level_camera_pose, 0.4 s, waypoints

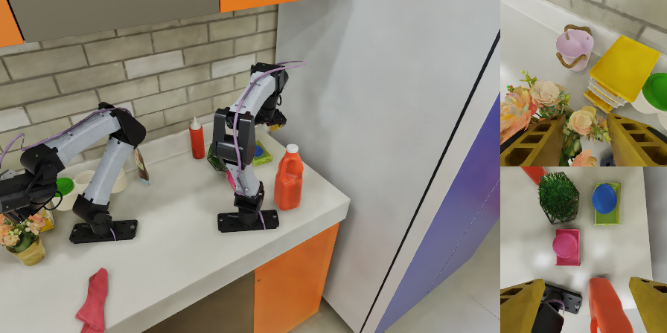R 34 612 944, -15 94 30, 90 1 43, 94. L -637 685 656, -71 66 25, 33 0 94, 45. Camera 848, 0 63 78, 100 -1 0
R509653486485594530590501543094 L341671414429566525533500594045

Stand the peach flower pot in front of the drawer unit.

R509653486485594529590501543094 L342664415429566525533499595046
